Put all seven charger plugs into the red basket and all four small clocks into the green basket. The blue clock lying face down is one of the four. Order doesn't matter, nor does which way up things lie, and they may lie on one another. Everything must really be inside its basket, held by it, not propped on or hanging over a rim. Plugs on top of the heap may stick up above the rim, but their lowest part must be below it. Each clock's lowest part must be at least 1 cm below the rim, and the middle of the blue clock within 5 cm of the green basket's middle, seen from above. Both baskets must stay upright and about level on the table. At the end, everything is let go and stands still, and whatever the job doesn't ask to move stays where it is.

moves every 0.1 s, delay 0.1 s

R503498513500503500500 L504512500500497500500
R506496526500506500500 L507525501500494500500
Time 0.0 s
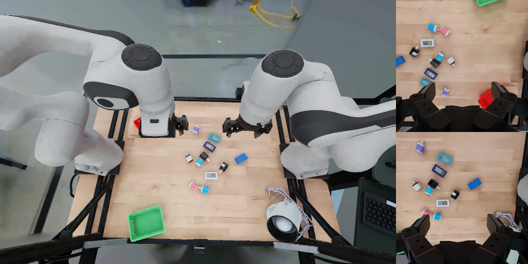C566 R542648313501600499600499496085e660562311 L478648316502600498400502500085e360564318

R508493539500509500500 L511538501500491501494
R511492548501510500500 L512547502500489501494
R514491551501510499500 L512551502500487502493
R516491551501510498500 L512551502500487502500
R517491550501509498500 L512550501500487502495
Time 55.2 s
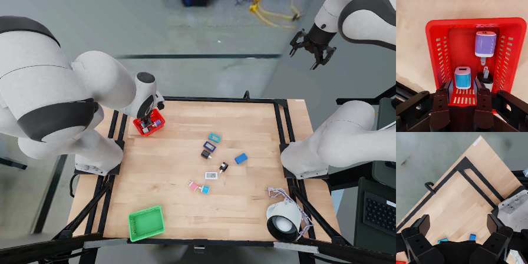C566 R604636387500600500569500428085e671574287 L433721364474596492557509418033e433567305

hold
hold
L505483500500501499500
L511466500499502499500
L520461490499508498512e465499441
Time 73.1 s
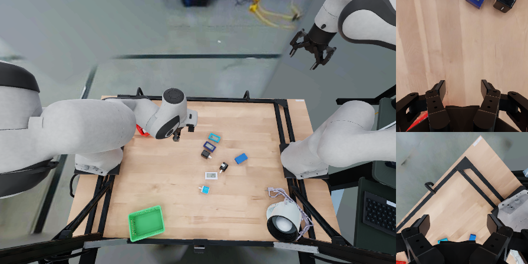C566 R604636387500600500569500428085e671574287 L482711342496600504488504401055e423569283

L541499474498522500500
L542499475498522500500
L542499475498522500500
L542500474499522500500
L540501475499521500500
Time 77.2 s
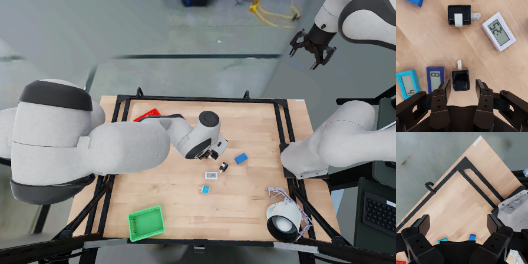C566 R604636387500600500569500428085e671574287 L514720322501600498443499418039e439579281

L503519503503497501500
L503518503503498501500
L503514504503498501500
L503514504503499500500
L503515504503499500500
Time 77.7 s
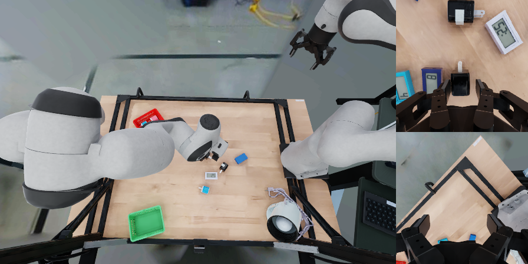C566 R604636387500600500569500428085e671574287 L514724321500600498446498416039e442583279

L503513504503499500500
L503512505503500500500
L503511506504500500500
L503509505503500500500
L503508505503501500500
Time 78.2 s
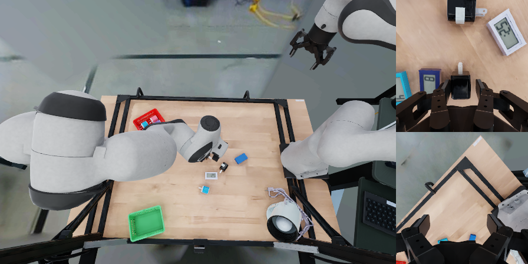C566 R604636387500600500569500428085e671574287 L514726321499600498446498416039e443584279

L502507505503501500500
L502507505503501499500
L502507505503501499460
L502506504503501499460
L502504504503501500464
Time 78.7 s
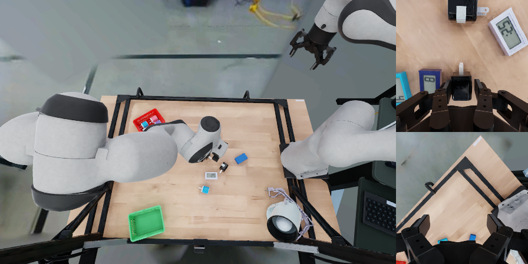C566 R604636387500600500569500428085e671574287 L514727321500600499446499416029e443585278

L501503503502500500470
L500503503502500500470
L499503503502500500470
L499503502
L499503502
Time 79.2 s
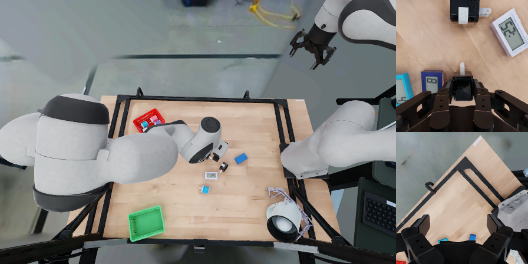C566 R604636387500600500569500428085e671574287 L515727322500600499446500416029e443585278

L498503502
L498503502
L498503501
L498503501
L498503501
L498503501
L498503501
L498503501
L498503501
L498503501
L498503501
L498503501
L498503501
L498503501
L498503501
L498486501
L498469501
L490449506500502501490
L480433507498503503490
L464440506495503504490
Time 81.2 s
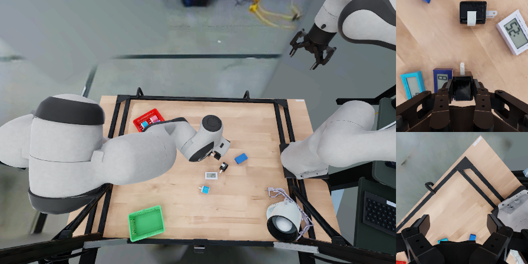C566 R604636387500600500569500428085e671574287 L517719326502600505443505418029e440582279

L451453506493503504490e451445545
L441473507492503505490e457451550
L437487507491503505490
L439494507491503505490
L441498508492505504490
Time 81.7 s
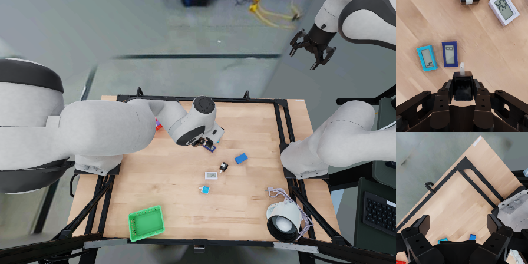C566 R604636387500600500569500428085e671574287 L504706335498600503439501421029e428570287

L443499508492506503490
L444501508493507503490
L444503507492507503490
L444505507492507503490
L444507507492507503490
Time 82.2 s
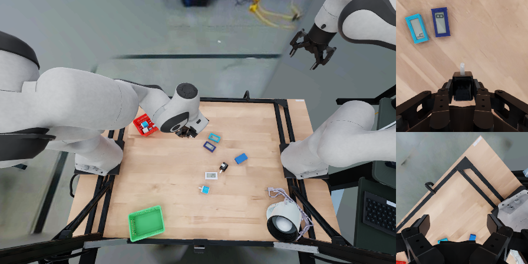C566 R604636387500600500569500428085e671574287 L489704344496600501434498425029e420564294

L444509508493507503490
L444510508493507504490
L444510508493507504490
L445510509494507504490
L444509509494506504490
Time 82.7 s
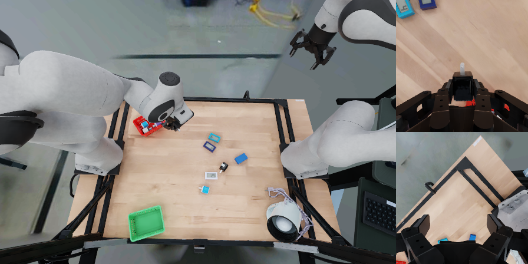C566 R604636387500600500569500428085e671574287 L472704354495600498428494431029e415561297

L444509509494506504490
L444508508494506505490
L444508507493506505490
L445508506493506505490
L446510505493506505490
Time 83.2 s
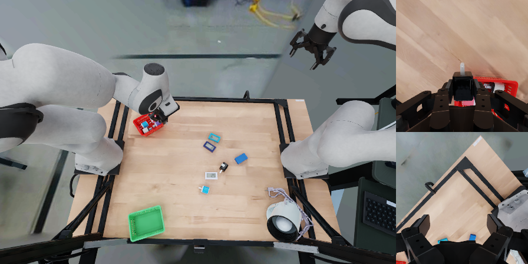C566 R604636387500600500569500428085e671574287 L458704362493600497424493436029e413561297

L447511504493506505490
L450516502492505505490e505497517
L454521501492505505490e507496527
L462527496493504505490
L471530490494503504490
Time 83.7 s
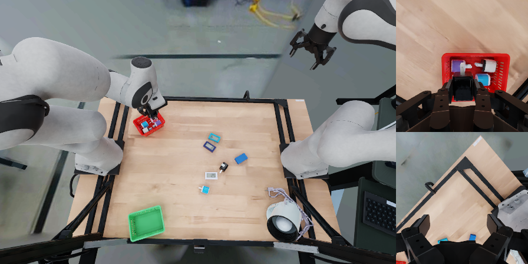C566 R604636387500600500569500428085e671574287 L445706370490599496421490440029e415561299

L481529484493502503490
L487528480493501502490
L491527480493500501490
L492525480493499501490
L493521479493499501490
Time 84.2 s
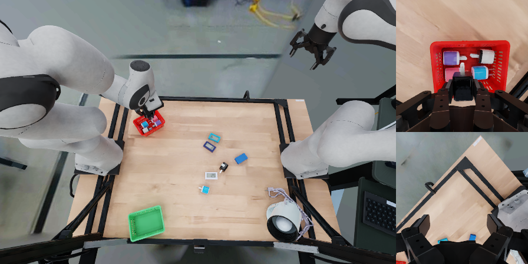C566 R604636387500600500569500428085e671574287 L441712371488599497419488442029e417560308

L494520478493498500490
L494520478494498500490
L494519479494498500490
L494519478494498500490
L495518478493498500490
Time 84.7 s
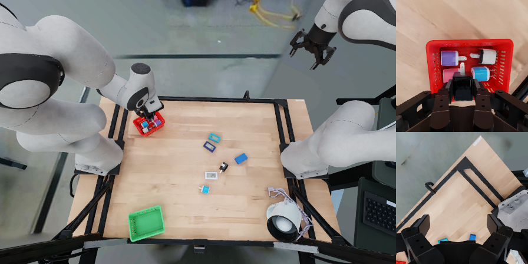C566 R604636387500600500569500428085e671574287 L440715371487599497419488442029e416559317

L496516477493498500490
L498513477493498499490e488499528
L499510478494498498490e490499520
L499508479495499499490
L499507480495499499518
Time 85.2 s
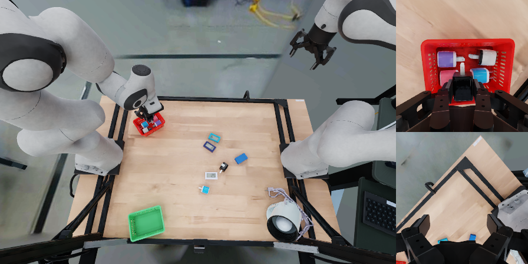C566 R604636387500600500569500428085e671574287 L440717370487599495420487442029e415559323

L498507479495499499518
L497507482495498499518
L498505486496499499512
L499503492
L501501498
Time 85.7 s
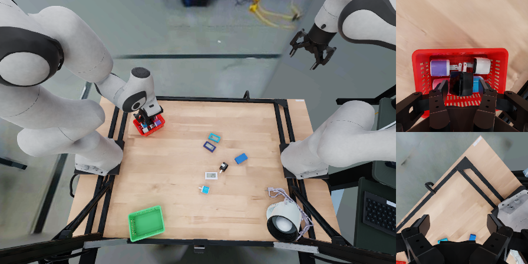C566 R604636387500600500569500428085e671574287 L439719365488599490420484442048e414559326

hold
L499499503
L499499503
L499499502
L500499502
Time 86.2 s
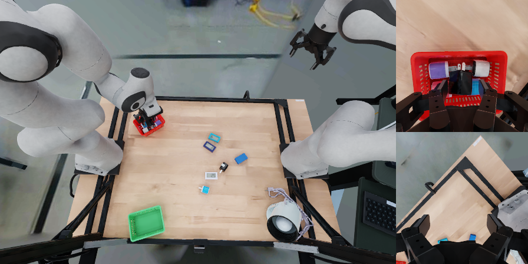C566 R604636387500600500569500428085e671574287 L439719365488599490420485441048e412559327

hold
hold
hold
hold
hold
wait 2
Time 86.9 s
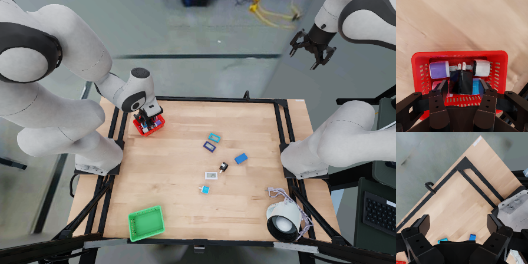C566 R604636387500600500569500428085e671574287 L439719365488599491420485442048e413559326

hold
hold
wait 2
L505484497500498500500
L509467496
L519463487502496500500e508507396
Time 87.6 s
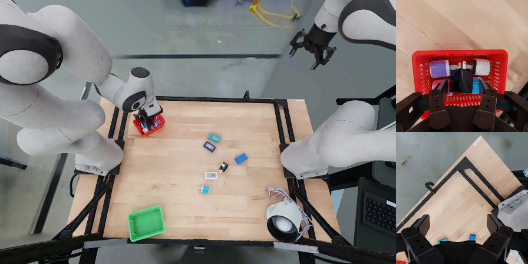C566 R604636387500600500569500428085e671574287 L439719364488599488421484440048e413559320

L530461480505496500500e503511387
L538467473507496500506e496513398
L535478469507495501506
L528489468506493501500
L524497466504491502500
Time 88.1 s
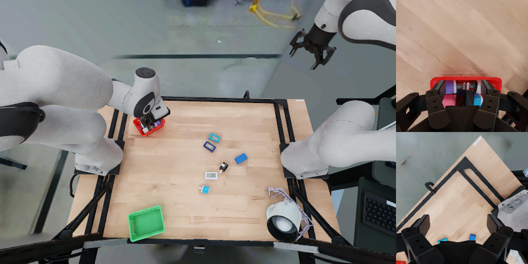C566 R604636387500600500569500428085e671574287 L452709354491599492424488437054e413561296

L524501464502490501500
L525502462501489501500
L527503462501489501500e497508477
L527503462502489501500e499509476
L527503462502489502500
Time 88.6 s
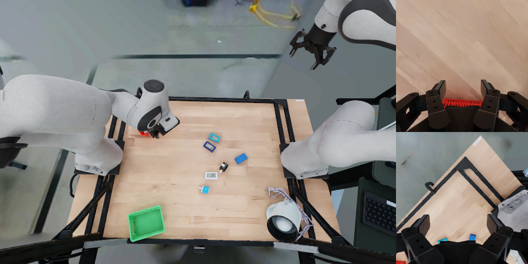C566 R604636387500600500569500428085e671574287 L463709340493600493430490430054e410564287

L527502463503489502500
L527502463503489501500
L528503463503489501500
L527503463502489501500
L527503464502489501500
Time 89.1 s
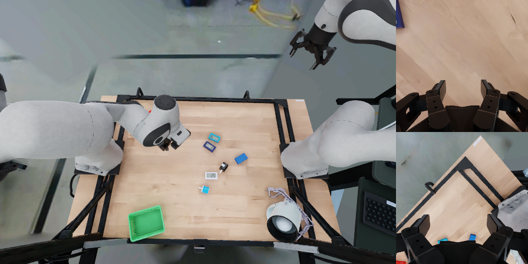C566 R604636387500600500569500428085e671574287 L475709325495600495436493423054e410566281

L528503465502488501500e505513479
L528504466502488501500e506514477
L528504467502488501500
L529505469503488501500
L529505469503488501500
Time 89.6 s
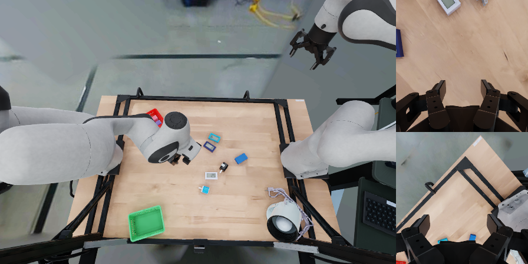C566 R604636387500600500569500428085e671574287 L487709309498600496445495417054e410570274

L529506470503488502500
L530506470503488502500
L530506470503488502500
L531507470503488501500e514520480
L531507470503488501500e514520481
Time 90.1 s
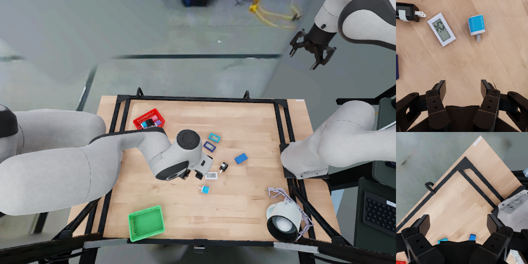C566 R604636387500600500569500428085e671574287 L497709296499600497452497412054e411575268

L530509472502489501500
L528510475502489501500
L523510483502490502500
L519512487502491502500
L516513491502492502500
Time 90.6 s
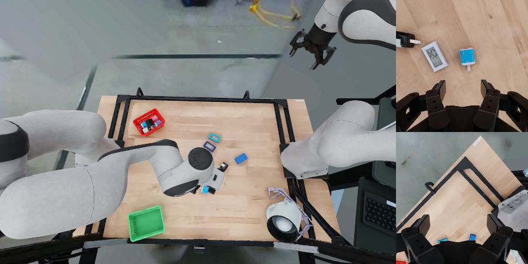C566 R604636387500600500569500428085e671574287 L508710283501600498459499409054e414580262

L513513493502492502500
L511513495502493502500
L509512497502493502500
L508512498501494502500
L506513500501494502500
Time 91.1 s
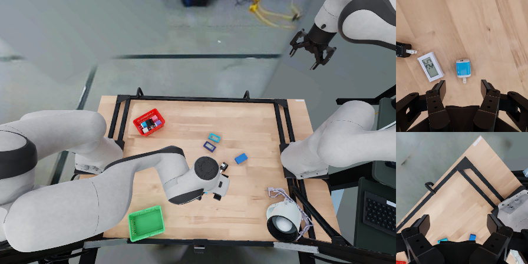C566 R604636387500600500569500428085e671574287 L511712279501600500462500408054e415584259

L506514500501494502500
L505514501501493502500
L505513501501494502500
L503511503501494502500
L502509504501495502500
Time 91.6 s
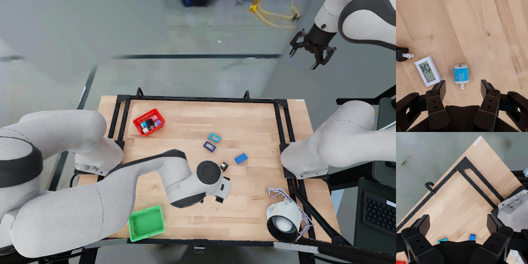C566 R604636387500600500569500428085e671574287 L512714278502600500463501407054e416586258

L501508505500495502500
L501507505500495502500
L500507505500495502500
L501506505500496502500
L501504503
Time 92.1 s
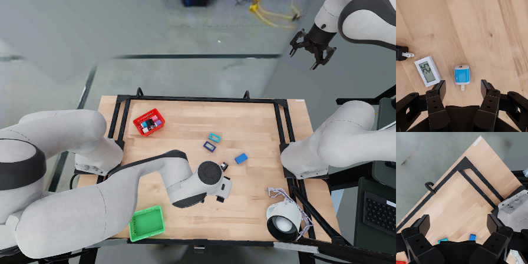C566 R604636387500600500569500428085e671574287 L513716279500600500467500406054e417587257

L501502501
hold
hold
hold
hold
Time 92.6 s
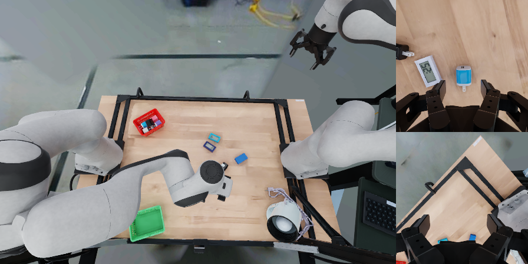C566 R604636387500600500569500428085e671574287 L513716279500600500468500405054e419588257

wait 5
L498508501
L498516501
L498516501
L501519502
L504518502
L506516502
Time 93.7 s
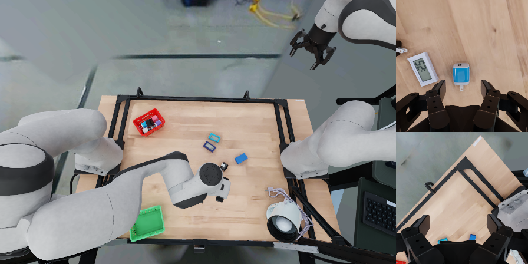C566 R604636387500600500569500428085e671574287 L511721278497600501469500405054e420590256

L508515502
L508513502500501497500
L508512502500501497500
L508509502500502497500
L508509502500502497500
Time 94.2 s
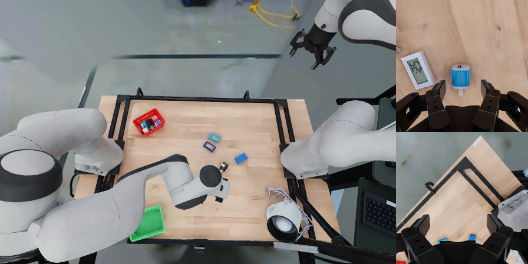C566 R604636387500600500569500428085e671574287 L510725278497600501470500405054e422592255

L508509502499502497500
L508508502499502497500
L508507503499502497500
L508506503499502497500
L508505502499502497500
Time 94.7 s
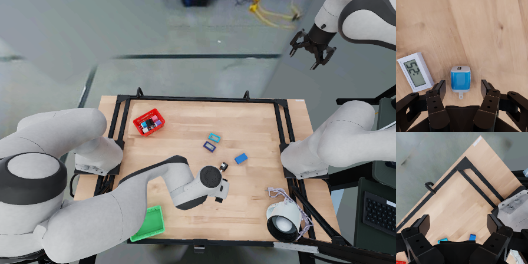C566 R604636387500600500569500428085e671574287 L511727279497600501469500405054e423594254

L507504502500502497500
L507503501500502497500
L507502501500502496500e504499503
L507502501499502497460e504498503
L506501502499501497460
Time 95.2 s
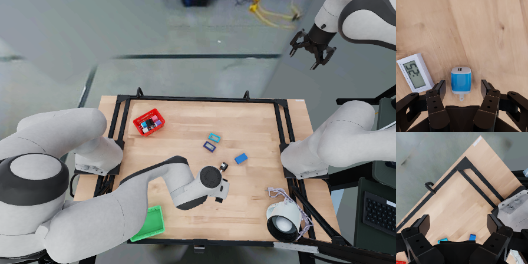C566 R604636387500600500569500428085e671574287 L511728279498600502469501405050e423594254

L505500501499501498460
L504499501499501498460
L502499499499501499467
L500500498499500500471
L499499498499500500472
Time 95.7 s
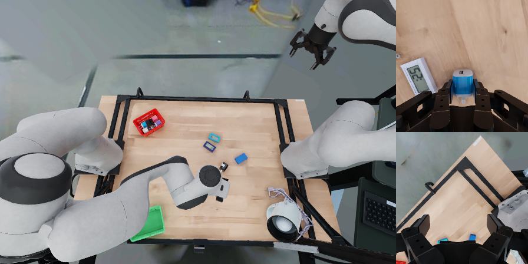C566 R604636387500600500569500428085e671574287 L513728279500600501468501405028e424594254

L499499498499500500472
L499499498
L498499499
L498499499
hold
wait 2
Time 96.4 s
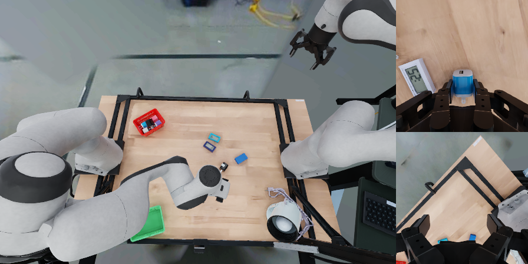C566 R604636387500600500569500428085e671574287 L513728279500600500468500405028e424594254

hold
L499500502
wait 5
L500482500
L500464500
L492447507500502501490
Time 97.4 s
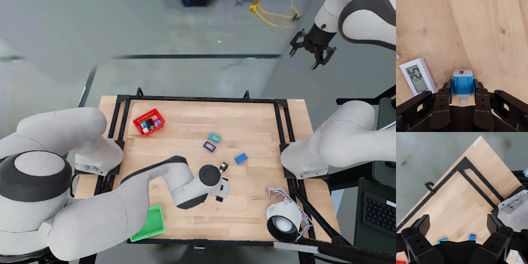C566 R604636387500600500569500428085e671574287 L513726279501600500468500405028e423591256

L482436513499505503490
L468447519498505505490
L460462524497506506490e475453538
L454479527497507507490e482459538
L454489530497508507490
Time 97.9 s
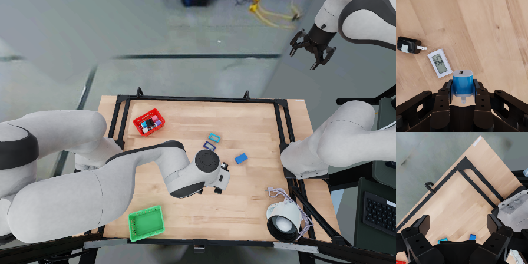C566 R604636387500600500569500428085e671574287 L508709287499600499461499408028e416580264

L456493531497508505490
L459495531498508504490
L461496531498509503490
L462496531498509503490
L463496531498509502490
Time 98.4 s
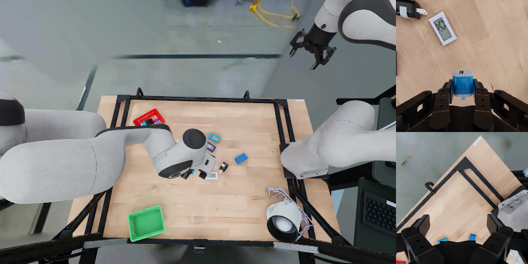C566 R604636387500600500569500428085e671574287 L492708302493600495453492412028e412570275

L464496531498509502490
L465496531498509502490
L466496531498509502490
L467496532498509502490
L468496532498508502490
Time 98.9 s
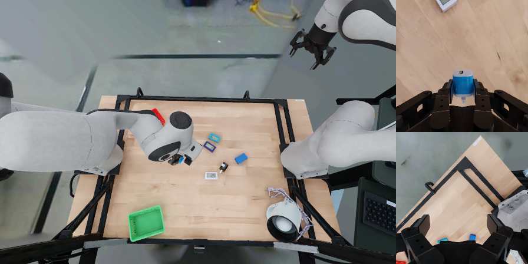C566 R604636387500600500569500428085e671574287 L480708313490599492445488417028e410566282

L469496533499508502490
L469496533499509502490
L469495533499509502490
L469495533498509502490
L470494533498509502490
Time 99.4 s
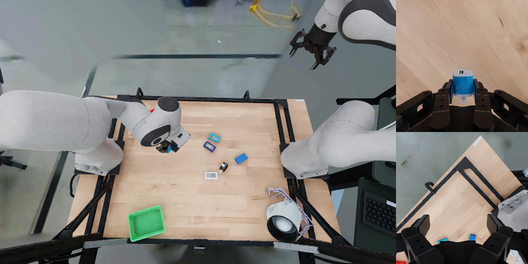C566 R604636387500600500569500428085e671574287 L467709326487599490438484423028e408563286

L470494534498509502490
L470493534498509502490
L470493534498508503490e500502495
L470492536498508503490e503503495
L470492539498508503490
